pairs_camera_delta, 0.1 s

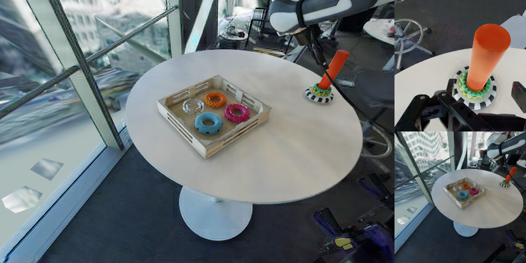R 472 -254 711, 68 62 41, -24 71 -66, 78. Camera 479, 1 -69 -73

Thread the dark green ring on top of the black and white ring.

position x=+1 y=+0 z=-1 rotation rx=+0.0 ry=+0.0 rz=+0.1 grip=+1
